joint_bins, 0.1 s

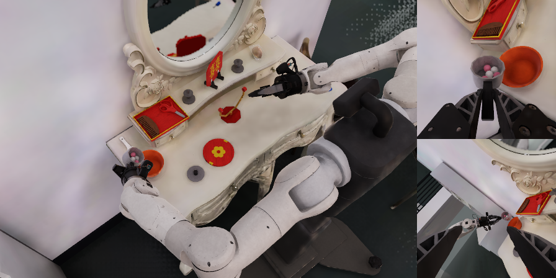R joints -13 -21 -17 -121 121 -7 30, 358 6 410, 32 94 9, 59 -12 -80, 74. L joints 61 3 -37 -87 -30 -9 -23, 474 476 268, 73 -24 -64, -68 -42 -61, 16. Camera -124 614 1357, 41 -33 -85, -63 -77 0

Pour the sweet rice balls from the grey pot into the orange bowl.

128 128 128 128 128 128 128 232 130 132 131 117 138 134 146 0
